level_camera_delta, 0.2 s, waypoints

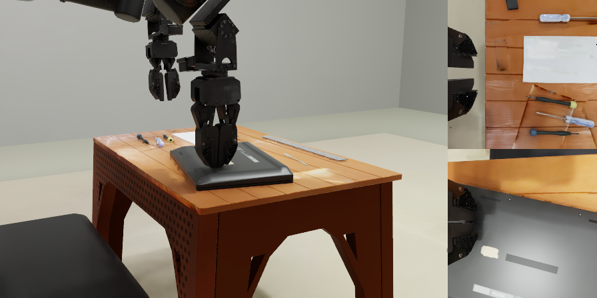R -16 242 975, 0 100 -1, 88 0 48, 3. L -175 182 1538, 7 99 -13, -88 0 -48, 14. Camera 284, 0 22 98, 100 1 0

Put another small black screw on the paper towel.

R500485500500500500498 L501499500500500500501
